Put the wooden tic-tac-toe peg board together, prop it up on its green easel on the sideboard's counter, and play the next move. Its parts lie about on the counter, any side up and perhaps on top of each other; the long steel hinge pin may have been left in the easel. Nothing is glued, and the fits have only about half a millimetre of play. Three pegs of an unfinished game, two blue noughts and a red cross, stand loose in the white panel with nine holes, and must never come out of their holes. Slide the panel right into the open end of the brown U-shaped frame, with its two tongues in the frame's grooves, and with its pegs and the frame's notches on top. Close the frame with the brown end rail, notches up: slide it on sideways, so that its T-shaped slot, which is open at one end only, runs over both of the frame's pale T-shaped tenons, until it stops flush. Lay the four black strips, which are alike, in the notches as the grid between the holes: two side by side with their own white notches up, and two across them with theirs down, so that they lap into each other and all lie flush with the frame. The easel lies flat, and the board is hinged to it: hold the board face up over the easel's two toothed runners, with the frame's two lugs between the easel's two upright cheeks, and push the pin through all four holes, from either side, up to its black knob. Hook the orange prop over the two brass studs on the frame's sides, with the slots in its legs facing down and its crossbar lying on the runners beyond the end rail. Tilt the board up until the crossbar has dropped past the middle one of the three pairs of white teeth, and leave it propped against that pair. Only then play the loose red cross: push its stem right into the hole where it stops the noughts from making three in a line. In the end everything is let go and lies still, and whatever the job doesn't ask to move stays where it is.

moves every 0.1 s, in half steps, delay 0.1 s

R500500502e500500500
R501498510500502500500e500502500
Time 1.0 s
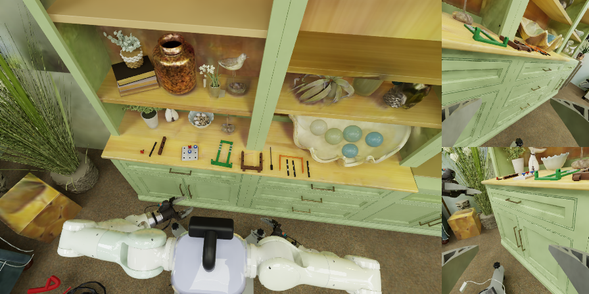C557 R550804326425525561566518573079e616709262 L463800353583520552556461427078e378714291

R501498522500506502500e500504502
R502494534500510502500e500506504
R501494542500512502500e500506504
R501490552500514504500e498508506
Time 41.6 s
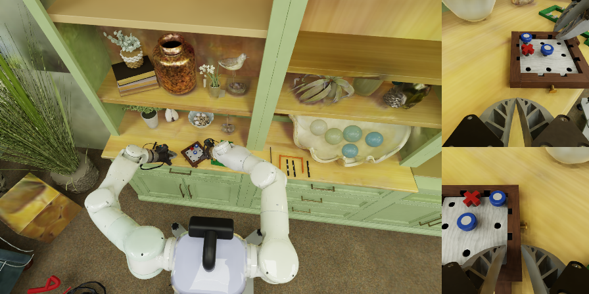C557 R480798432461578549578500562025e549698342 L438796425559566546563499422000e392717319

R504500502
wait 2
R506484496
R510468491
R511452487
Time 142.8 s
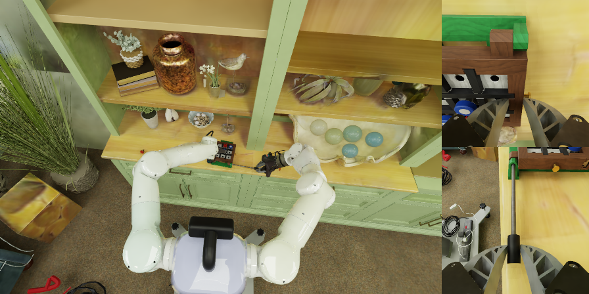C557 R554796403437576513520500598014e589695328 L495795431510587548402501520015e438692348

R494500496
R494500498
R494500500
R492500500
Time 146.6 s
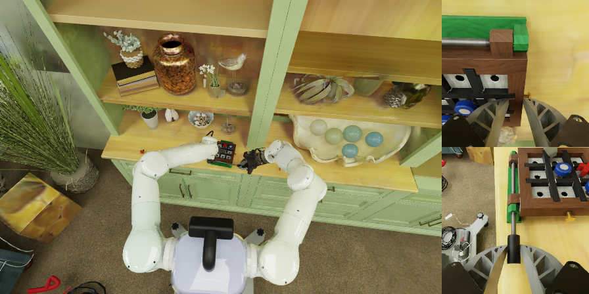C557 R530796407437577513521500598014e581692333 L495795431510587548402501520015e438692348

R488500503
R488500503
R492500500
R494500500
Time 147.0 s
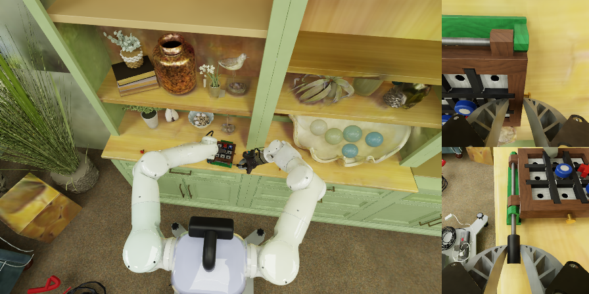C557 R529796407438577513521500598014e580692333 L495794432510587548402500520015e438692348

R494500500
R494500500
R494500500
R494500500
R494500500
R494500500
R494500500
R494500500
R494500500
R494500500
R496500500
R498500498
R502500498
R506500498
R506500498
R504500498
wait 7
R506500500
R510500497
R512500499
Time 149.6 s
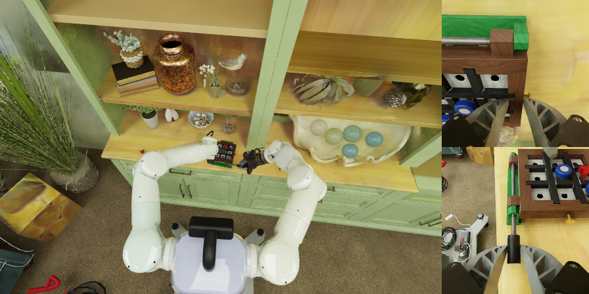C557 R530796407437576513521500598014e581692333 L495795431511587548402501520015e438692348

R508500500
hold
hold
hold
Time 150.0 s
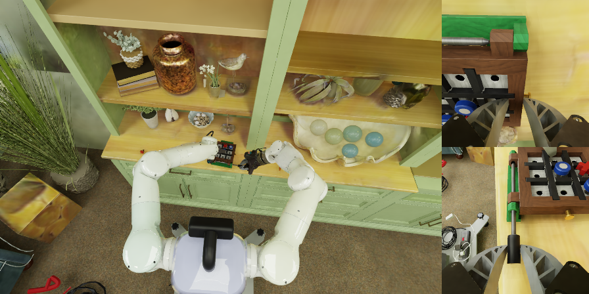C557 R531796406437577513521500598014e581692333 L495795431510587548402501520015e438692348

hold
L500502502500502504490
L502504500500502506490
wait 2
R500502500500500502490
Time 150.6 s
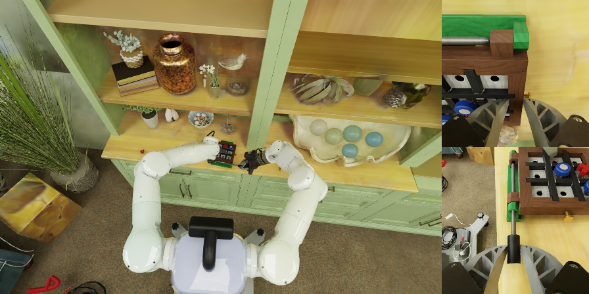C557 R531796406437577513521500598014e581692333 L495795431509587548402498521015e439692348

R500506500500500506490
R496506500
R492506500
R492504500
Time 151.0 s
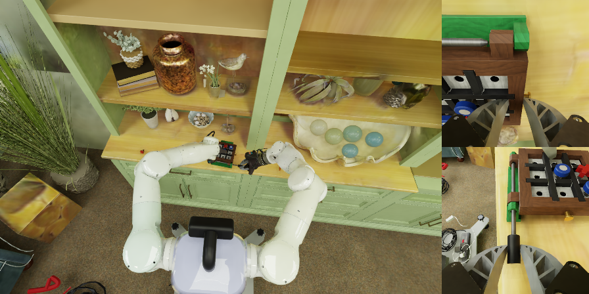C557 R531796406435575514521500598014e582693333 L495795431509587548402498521015e439692348

R488504501
R486504501
R484504501
R482504501
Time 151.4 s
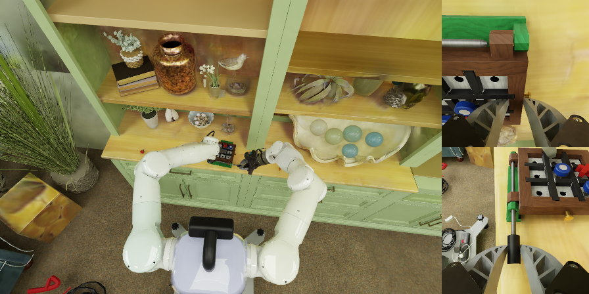C557 R531797407436575514521500598013e581693333 L495795432508587549402498520015e439692348

R484504501 L504502498
R484504499 L504502498
R486502499 L506500496
R486502499 L506500496
R486502499 L506500496
R486502499 L506500498
R486502499 L506500498
R486502499 L506500498
R486502499 L506500498
R486502499 L506500498
R486502499 L506500498
R486502499 L506500498
R486502499 L506500498
R490502499 L506500498
R494502496 L506500498
R498502496 L506500498
R498502496 L506500498
